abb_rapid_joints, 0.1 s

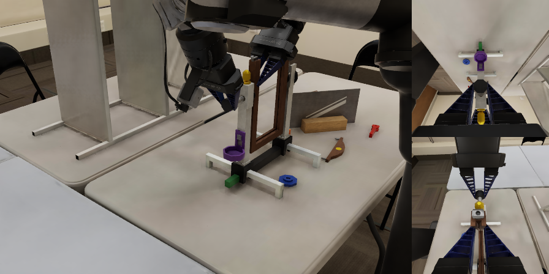R joints -81 -55 69 -100 -111 46 -128, 380 52 266, -1 75 -67, 100 1 0, 20. L joints -87 79 -85 -101 122 56 -31, 381 153 236, 0 -42 -91, 100 0 0, 30. Camera -206 912 640, 58 -68 -45, -76 -65 0
T_ROB_R: MoveAbsJ [-81.1,-55.1,68.8,-100.4,-110.5,45.9,-127.9], vmax, fine, tool0;
T_ROB_R: g_MoveTo 19.9;
T_ROB_L: MoveAbsJ [-87.3,79.1,-84.9,-100.5,122.3,55.9,-31.2], vmax, fine, tool0;
T_ROB_L: g_MoveTo 29.7;

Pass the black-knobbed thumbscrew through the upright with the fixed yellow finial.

T_ROB_R: g_MoveTo 0.0;
T_ROB_L: MoveAbsJ [-87.6,78.4,-85.0,-100.7,121.9,55.6,-32.1], vmax, fine, tool0;
T_ROB_L: g_MoveTo 0.0;
